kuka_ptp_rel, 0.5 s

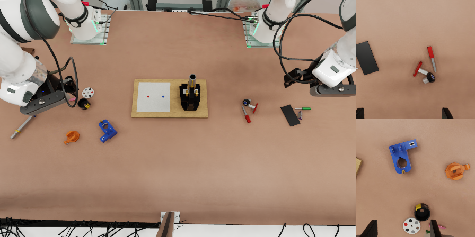R joints 17 8 -2 -107 0 110 -12, 551 -381 300, -8 -3 -100, 45 -89 -1, 64. L joints 1 -3 -8 -117 -2 107 -8, 501 451 324, -10 -1 -100, 0 -100 1, 88. Camera 840 27 936, -32 0 -95, -1 100 0

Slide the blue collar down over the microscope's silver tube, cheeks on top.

R: PTP_REL {A1 0.59, A2 5.90, A3 0.95, A4 -3.12, A5 -0.18, A6 10.63, A7 -3.28}
R: GRIP(64.2)
L: PTP_REL {A1 -1.61, A2 -0.44, A3 -1.96, A4 -10.88, A5 -0.32, A6 12.18, A7 -2.72}
